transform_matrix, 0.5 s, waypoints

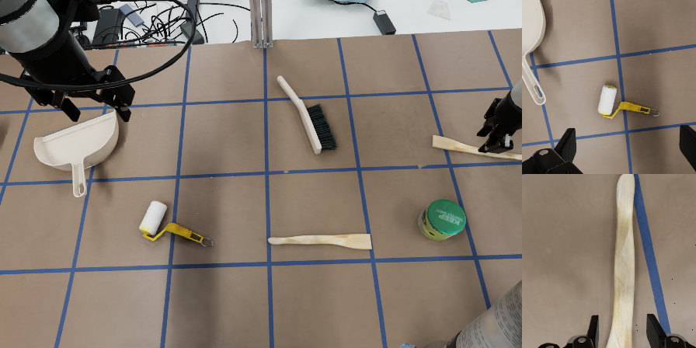R 597 -558 45, -1 -1 -100, -97 22 1, 45. L 502 265 359, -6 -4 -100, -9 -99 4, 88. Camera 178 -17 824, 41 4 -91, -2 -100 -5
right matrix: -0.224 -0.974 -0.010 0.597 -0.974 0.224 -0.007 -0.558 0.009 0.008 -1.000 0.045; gripper: 0.045
left matrix: 0.994 -0.092 -0.062 0.502 -0.095 -0.995 -0.038 0.265 -0.058 0.043 -0.997 0.359; gripper: 0.088

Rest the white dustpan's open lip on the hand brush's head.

right matrix: -0.273 -0.962 -0.002 0.592 -0.962 0.273 0.003 -0.565 -0.003 0.003 -1.000 0.048
